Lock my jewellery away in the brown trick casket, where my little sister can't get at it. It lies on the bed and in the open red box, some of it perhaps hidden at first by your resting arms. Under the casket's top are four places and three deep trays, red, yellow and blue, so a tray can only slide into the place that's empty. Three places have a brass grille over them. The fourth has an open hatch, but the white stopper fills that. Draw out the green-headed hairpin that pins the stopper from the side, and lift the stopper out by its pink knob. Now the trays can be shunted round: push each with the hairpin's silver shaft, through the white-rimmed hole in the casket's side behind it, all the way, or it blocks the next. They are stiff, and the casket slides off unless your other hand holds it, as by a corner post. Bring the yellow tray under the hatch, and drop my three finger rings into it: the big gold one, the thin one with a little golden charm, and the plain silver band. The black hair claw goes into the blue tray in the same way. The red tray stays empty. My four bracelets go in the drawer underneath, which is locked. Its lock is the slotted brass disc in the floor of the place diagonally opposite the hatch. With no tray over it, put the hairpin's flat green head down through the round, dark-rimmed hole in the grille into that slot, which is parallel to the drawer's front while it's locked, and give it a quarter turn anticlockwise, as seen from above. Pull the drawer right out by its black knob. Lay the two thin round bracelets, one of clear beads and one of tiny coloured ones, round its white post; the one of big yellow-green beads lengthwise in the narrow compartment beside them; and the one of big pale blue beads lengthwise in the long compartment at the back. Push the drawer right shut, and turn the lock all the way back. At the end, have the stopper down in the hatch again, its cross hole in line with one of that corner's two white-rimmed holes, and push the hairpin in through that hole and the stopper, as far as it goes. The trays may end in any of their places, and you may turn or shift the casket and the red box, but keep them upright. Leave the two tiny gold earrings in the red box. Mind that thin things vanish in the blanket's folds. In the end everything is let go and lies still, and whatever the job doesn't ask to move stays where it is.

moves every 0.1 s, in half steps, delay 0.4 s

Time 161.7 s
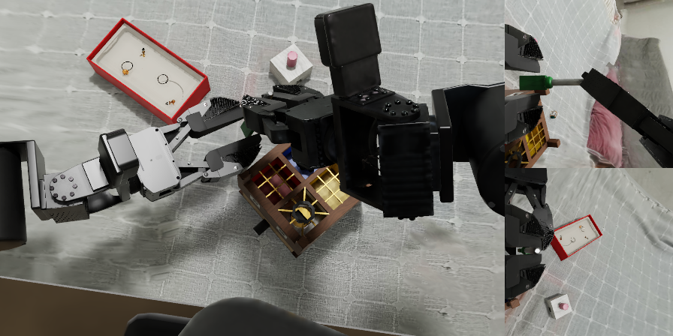C575 R500662314454571552587526541009e609609251 L499679312588519544543508410029e394606266

L500502500500500500471
L500500502500500500479
L500500502500500500481
L500500502500500500481
L500500500500500500481
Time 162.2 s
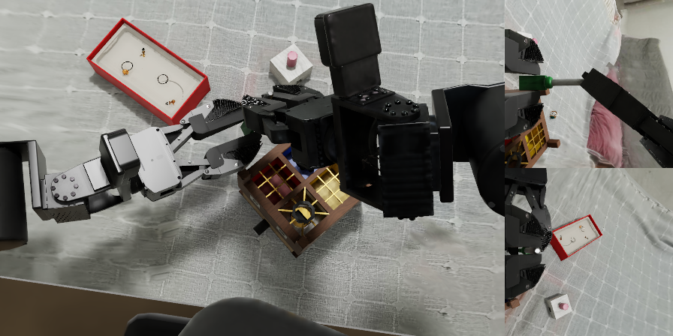C575 R500662314454571552587526541009e609609251 L499680312588519544544508410021e394606266

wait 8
R500500500500500500533
R500500500500500500533
R500500500500500500527
R500500500500500500511
hold
hold
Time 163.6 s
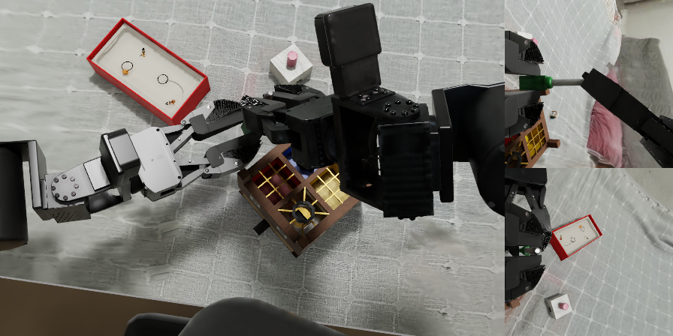C575 R500662314454571552587526541021e609609251 L499680312588519544544508410020e394606266

hold
hold
hold
hold
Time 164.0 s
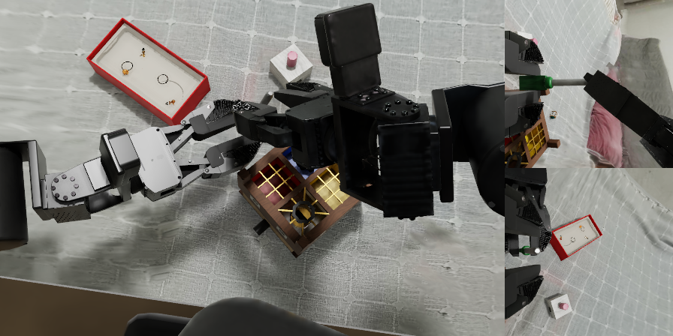C575 R500662314454571552587526541039e609608250 L499680312588519544544508410020e394605267

R519476479498500498500 L497502505494516515490
R540452457 L493506507489532532490
R566480457500492490500 L484492525492534538490
R582528454499482480500 L484490525496536537490
R591558452498480476500 L480494528502536538490
R592562454498480478500 L481498530507536539490
R591566452496482478500 L477498530509534541490
R591566452496482476500 L477500530509536541490
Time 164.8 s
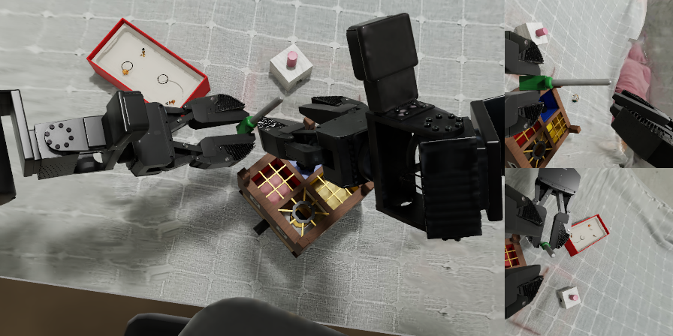C575 R510660306455575549587523544039e616604244 L497682312588541522521508402020e393594269

R589566451498480476500e525476457 L477500530509536541490
R589566451498480476500e525478455 L477502530509536541490
R554538469498490486500 L476502528509536541490
R516512487 L476502528509536541490
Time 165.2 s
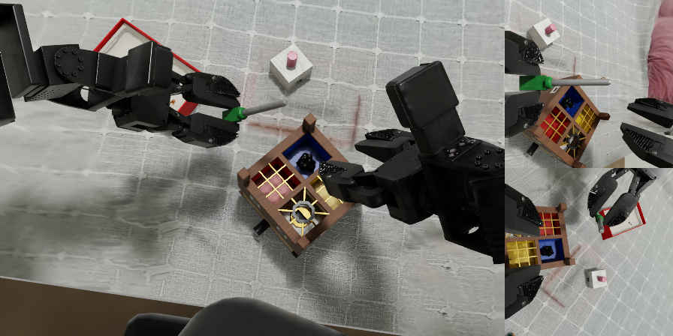C575 R529672298462582542582509556039e624599235 L493683316576565502492512401020e398582275

L476502528509536541490
L476504528511536541490
L478504524515538540490
L481504519518538538490
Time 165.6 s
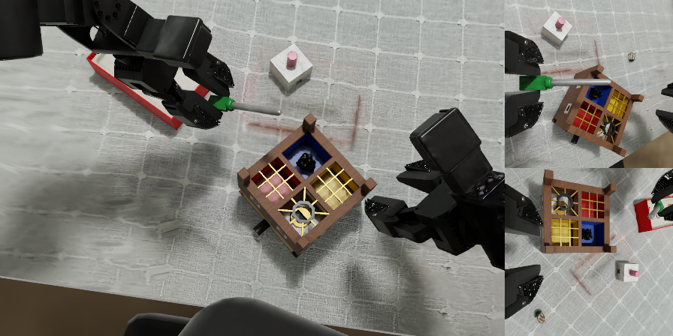C575 R543682290468587538577500564039e627596228 L487684321552585488463510408020e410573282

L485502517522538535490
L486500512524538533490
L493500505515522518490
L498498502505506505490
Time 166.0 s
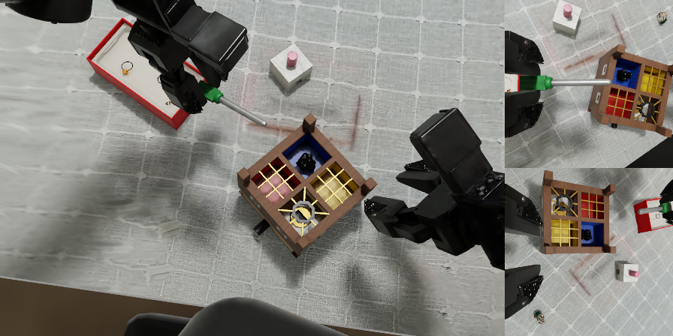C575 R543682290468587538577500564039e627596228 L483685326522597486438503422020e424566288

L496500503
hold
hold
R493518505
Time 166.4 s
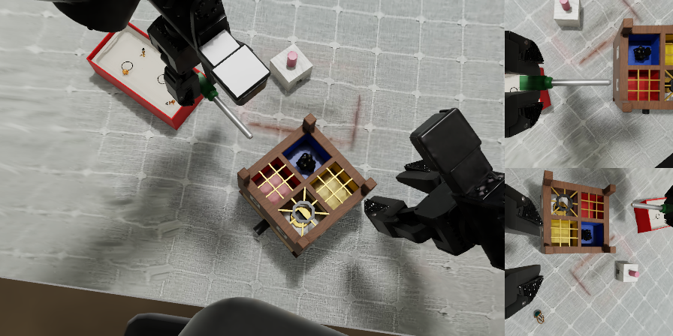C575 R543682290468587538577500564039e627596228 L481685328504600496424500435020e434561289

R486534512
R484542513
R486542514500498500500
R490536514
R492532511
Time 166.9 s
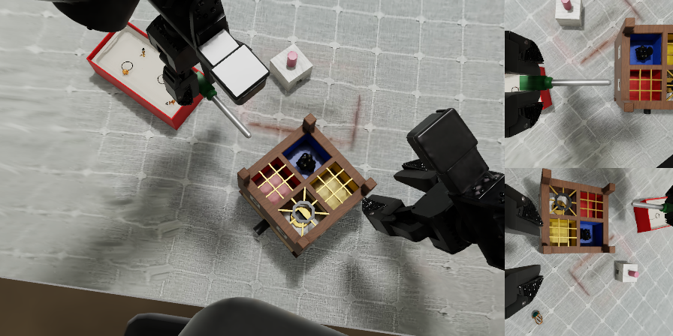C575 R542684291468587538577500564039e627597229 L481685328503600496424500435020e434561289

R495518507
R498506500
hold
hold
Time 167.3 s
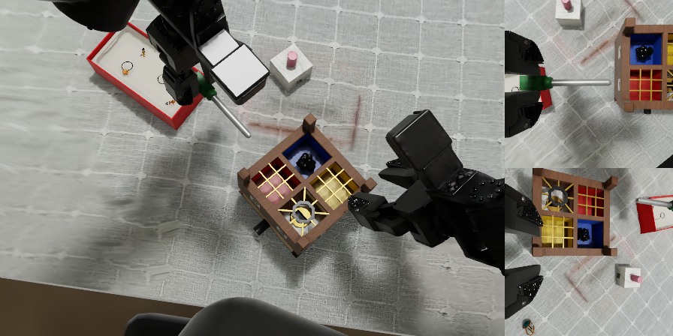C575 R539691294468587538576500565039e624601233 L481685328503600496424500435020e434561289

R500500502500502500461
R500500502500502500461
R500500502500500500470
R500500500500500500487
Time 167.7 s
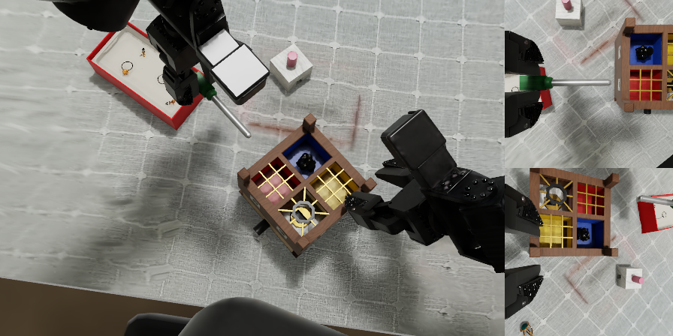C575 R538693294468587538576500565039e623602234 L481685328503600496424500435020e434561289

R498500500500500500487
R498500500500500500487
hold
hold
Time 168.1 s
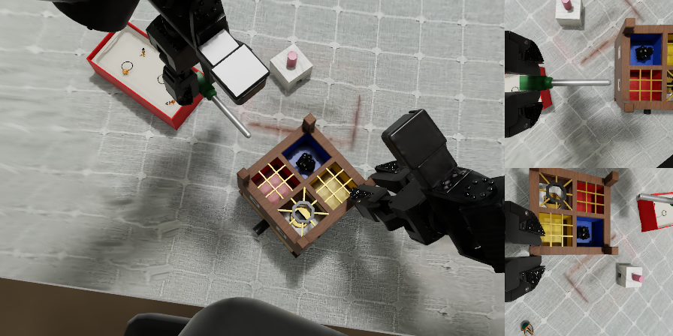C575 R539693295468587538576500564014e623602234 L481685328503600496424500435020e434562289

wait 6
L500538498
L501576496
L500600488
L502600488
L501560492
L499522492e492524501
Le488510500
hold
